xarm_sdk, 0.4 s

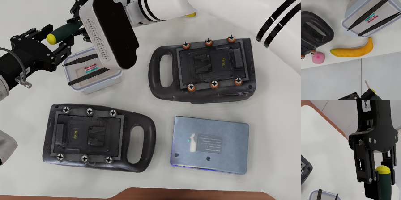R 437 186 239, 17 73 -66, 72 36 59, 18. L 402 214 260, 75 -45 -49, 48 87 -6, 42. Camera 139 9 800, 27 7 -96, 2 -100 -7
right.set_servo_cartesian([437.4, 185.8, 238.7, 138.1, -27.8, 139.3])
right.set_gripper_position(243)
left.set_servo_cartesian([401.6, 214.5, 260.5, -172.8, 60.7, 157.2])
left.set_gripper_position(555)

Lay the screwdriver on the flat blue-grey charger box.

right.set_servo_cartesian([426.0, 147.8, 213.1, 139.3, -22.2, 148.6])
right.set_gripper_position(0)
left.set_servo_cartesian([395.0, 231.9, 272.7, -172.9, 60.9, 157.2])
